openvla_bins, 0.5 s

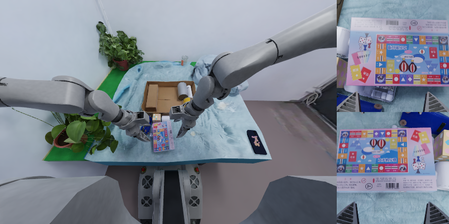R 52 100 582, -27 53 81, -11 -85 52, 93. L -120 126 584, 34 46 82, 12 85 -52, 89. Base. Head 0 54. Camera 647, 1 -59 -80

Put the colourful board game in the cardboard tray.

128 138 132 126 128 128 149 129 135 133 129 129 128 149 128 128 128 128 128
